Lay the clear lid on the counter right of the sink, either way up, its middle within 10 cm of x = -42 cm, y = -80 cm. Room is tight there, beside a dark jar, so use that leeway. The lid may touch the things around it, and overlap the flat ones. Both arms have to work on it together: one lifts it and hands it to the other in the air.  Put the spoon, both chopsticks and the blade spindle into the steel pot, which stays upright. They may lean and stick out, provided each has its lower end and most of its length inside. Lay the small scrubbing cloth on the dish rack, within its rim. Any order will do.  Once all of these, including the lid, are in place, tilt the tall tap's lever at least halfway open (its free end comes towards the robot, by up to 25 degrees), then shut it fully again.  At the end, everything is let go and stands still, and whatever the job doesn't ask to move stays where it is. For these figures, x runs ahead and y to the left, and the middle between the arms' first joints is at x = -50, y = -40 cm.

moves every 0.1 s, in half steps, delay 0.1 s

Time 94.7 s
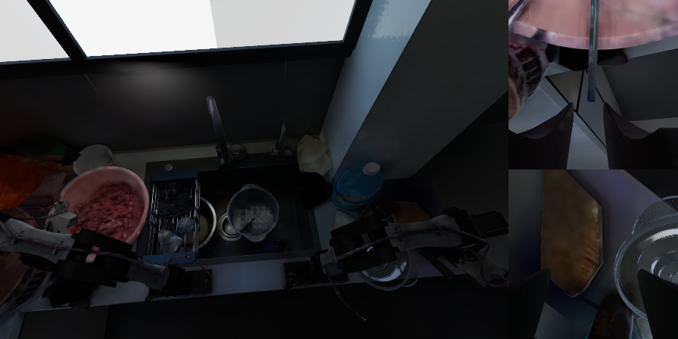C562 R635710291543589486424528442087 L350706278496600498596504474029

L501528506503498488500
L501522506503498490500
L502510504505498494500
L502506504
L502500504
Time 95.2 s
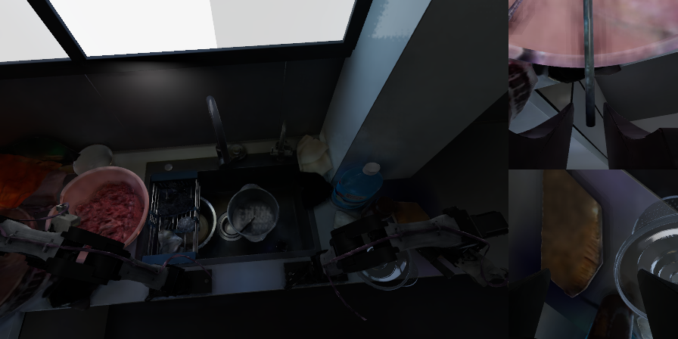C562 R635710291543589486424528442087 L350710278502600498597497474029

L501498506
L501498506
L501498506
L501498506
L501498506
L502498504
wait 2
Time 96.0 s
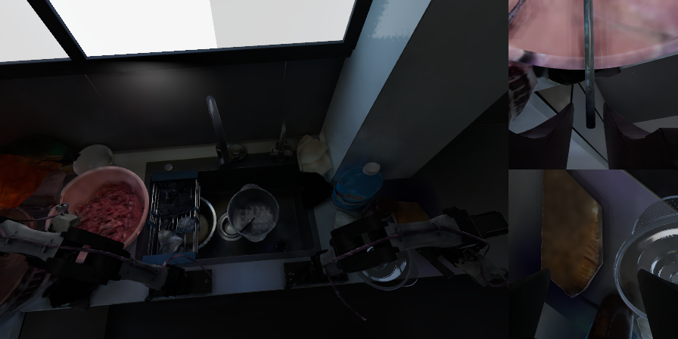C562 R635710291543589486424528442087 L350711278503600500597497474029

hold
hold
L500498500500500502471
L500498500500502502471
L500498500500500500487
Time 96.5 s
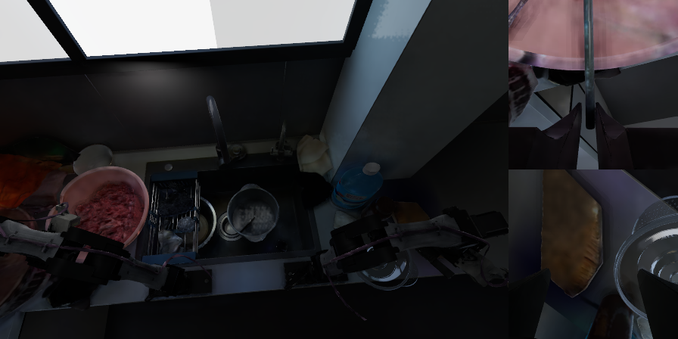C562 R635710291543589486424528442087 L350711278503600500597497474010

L500498500500498500493
L500498500500498502493
L500498500500498502493
L499486494499500506493
L495474487501500512493
L494450479501502524493
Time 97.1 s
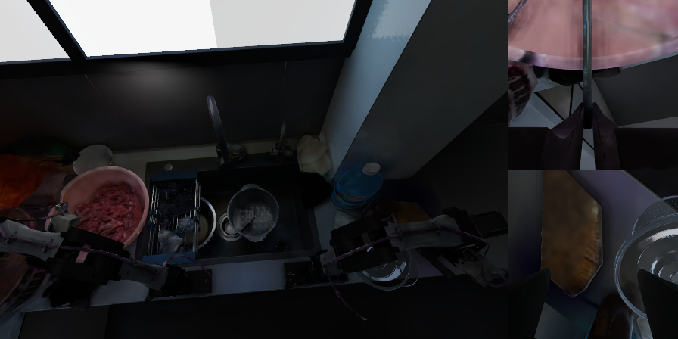C562 R635710291543589486424528442087 L350710278503600500597497475008

L493424471500504534493
L528408483510498541493
L559408496517494544493
L605426519530488541493
L631446538542486539493
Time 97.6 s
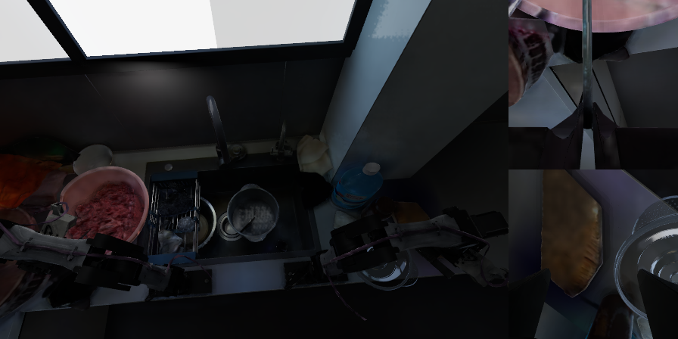C562 R635710291543589486424528442087 L354696275480598506595521477008

L644480563548488525493
L646504586551494513493
L645532594549500495493
L645548592546502483493
L644560584541508472493
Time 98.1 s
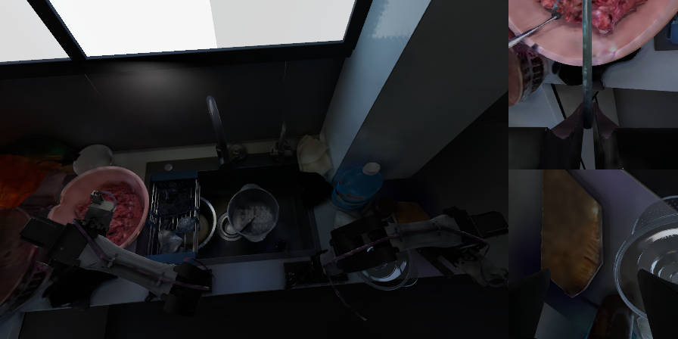C562 R635710291543589486424528442087 L383691288464587533590542487008

L645568578536512466493
L641576571526518463493
L642582567518522460493
L639586553508524463493
L634590542500526464493
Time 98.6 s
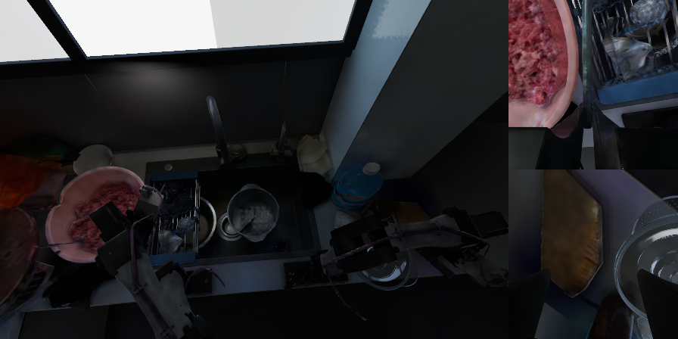C562 R635710291543589486424528442087 L413703305490583556591529472008

L631590532495524469493
L628590528491524475493
L628592524488520481493
L624594525484514484493
L620602525481508490493
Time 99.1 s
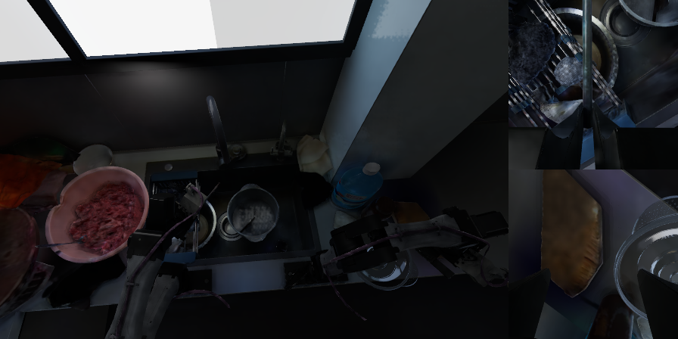C562 R635710291543589486424528442087 L444718316525581554581513443008

L616606524481502494493
L607608511480500498493
L598610502480498502493
L575598496481494508493
L553590492480494514493
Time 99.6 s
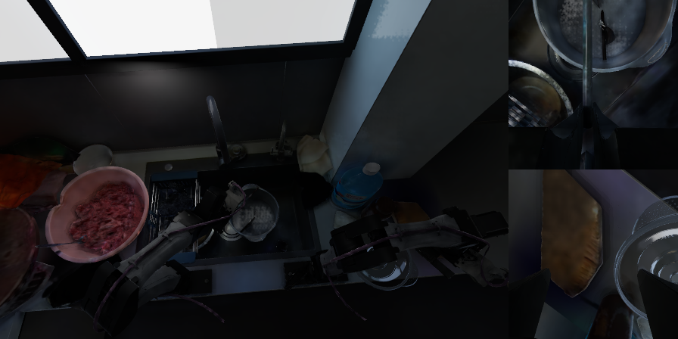C562 R635710291543589486424528442087 L472737322537584539573500432008

L526564497484492516493
L519534510493492513493
L514506520501492506493
L508498517506494503493
L503498510506496503493
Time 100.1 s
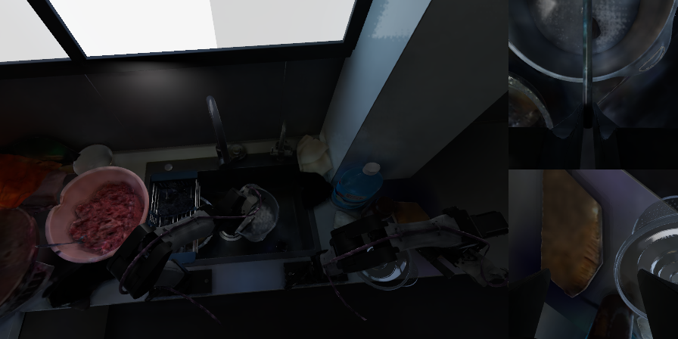C562 R635710291543589486424528442087 L478748321530591528574497433008

L501498510506496503493
L501498510508498503493
L501496510508498503493
L501496510508498503493
L501496510508498503493
L501496510508498503493
L501496510508498503493
L501496508506498501493
L499498506
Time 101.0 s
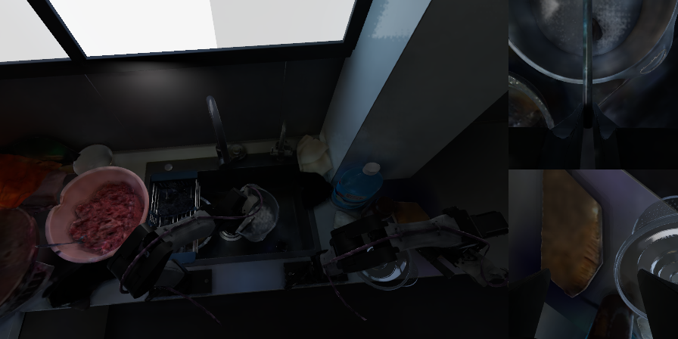C562 R635710291543589486424528442087 L478748321529591530575498434008

hold
hold
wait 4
L502514504493500505493
L505528507489500511493
L509554513478500520493
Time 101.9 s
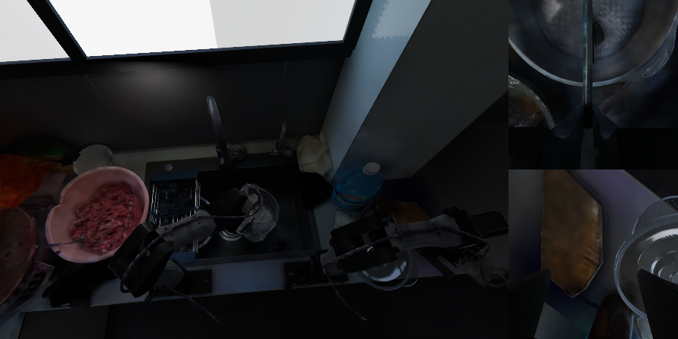C562 R635710291543589486424528442087 L479749322528591530575499434008

L507574511471500525493
L509576511471500525493
L507568511471500525493
L507556509476500520493
L507550509480500516493
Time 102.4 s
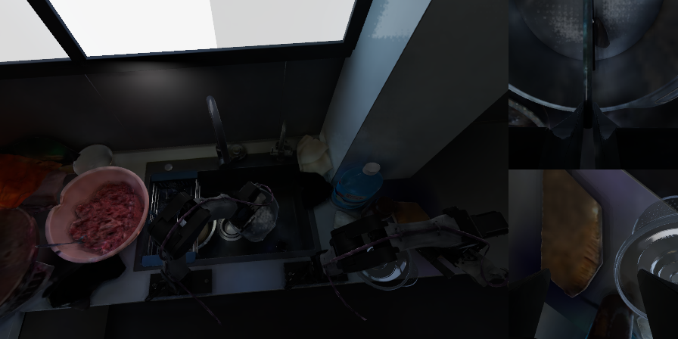C562 R635710291543589486424528442087 L481762326512598513575499434008

L500542502484500514493
L498534498487500513493
L494522495491500509493
L495514493493500505493
L493508491494500503493
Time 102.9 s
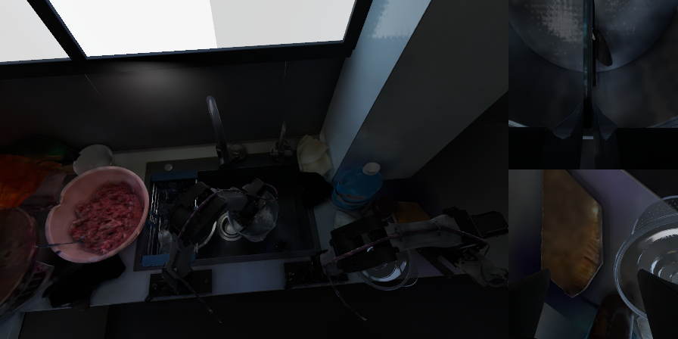C562 R635710291543589486424528442087 L483768328506600506575499434008

L493508491494500503493
L493508491494500503493
L493510491494500503493
L493510489494500503493
L493510489494500503493
L491510489493500505493
L491510489493500505493
L493510489494500503493
L493508489496500504493
L491508489494500503493
L491508489493500505493
L491508489493502505526
L493508491496504504526
L491510491496502504520
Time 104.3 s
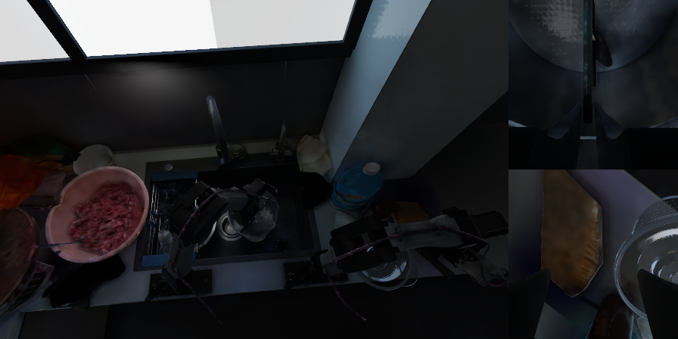C562 R635710291543589486424528442087 L483768328506600506575499434022

L491510489494500503500
L493496491496500502500
L496480496500500500500
L496454504505500494500
L493426511509500491500
L465400510512498485500
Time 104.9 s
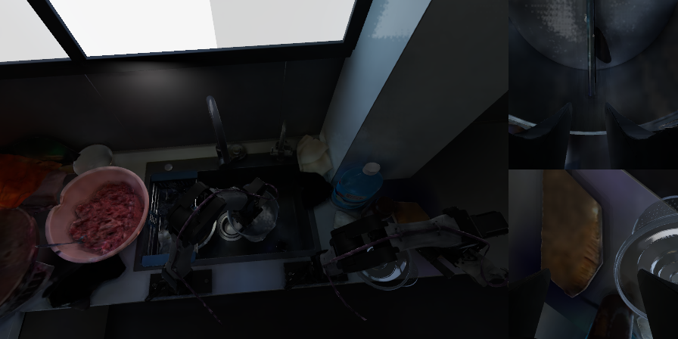C562 R635710291543589486424528442087 L483765328507600507575499434032

L433392505510496485500
L395396489507494487500
L380400473505498488500
L371408466502500496500
L368414470500502502500
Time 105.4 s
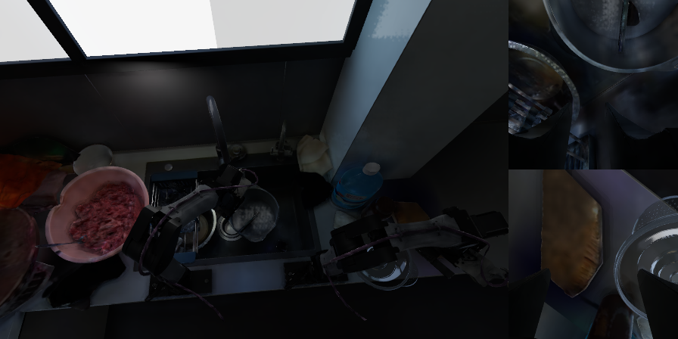C562 R635710291543589486424528442087 L466741330513598517581500441032

L366420472495502512500
L366420472492504517500
L373408483494504521500
L369400484494504523500
L364404478491504527500
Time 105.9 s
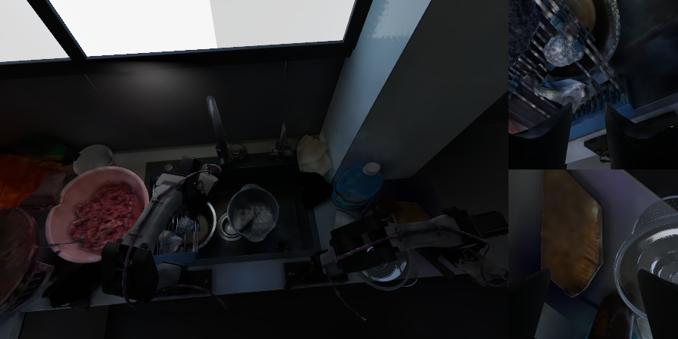C562 R635710291543589486424528442087 L438723323502599510585503447032

L360408471489506527500
L355414467487506527500
L351416466485506525500
L343428465483508524500
L341442467480510522500
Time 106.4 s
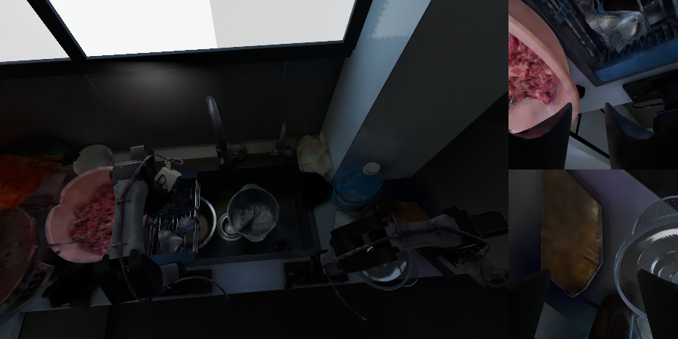C562 R635710291543589486424528442087 L409704317486599502587513453032

L337454465474518517500
L337458465470522515500
L335462466469530511500
L337466467467536507500
L337476465466542500500
